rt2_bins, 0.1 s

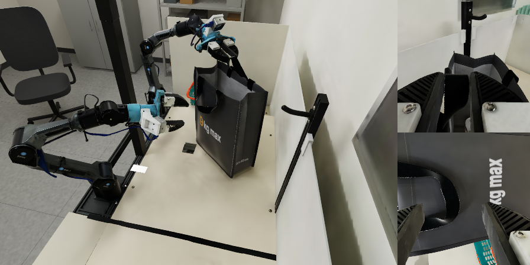R 263 -109 318, 80 54 -27, -21 -18 -96, 66. L 398 77 459, 68 -71 -20, -72 -69 0, 25. Camera 464 -750 825, -16 73 -67, 98 22 0

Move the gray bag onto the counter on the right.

0 128 131 129 130 127 130 72 129 129 128 128 128 128 255
